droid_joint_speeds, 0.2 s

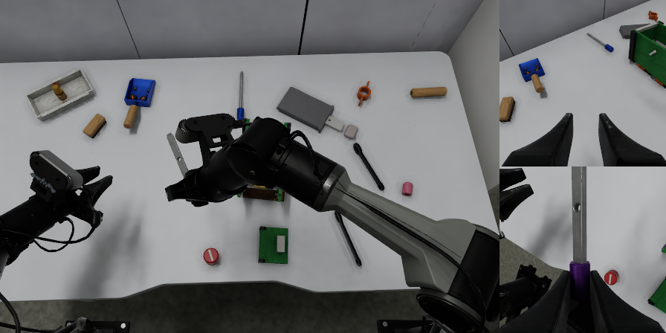R joints 54 105 -97 11 60 28, 234 93 241, 11 51 -85, 39 -81 -43, 17. L joints 31 74 -26 99 -49 -51, 290 283 164, 69 -49 -54, -59 -81 -2, 24. Camera 9 2 853, 40 0 -92, -1 -100 -1

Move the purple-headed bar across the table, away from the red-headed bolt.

[0.12, 0.42, -0.24, -0.26, 0.15, 0.47, 1.00, 0.01, 0.01, 0.00, 0.01, -0.01, -0.01, 0.76]
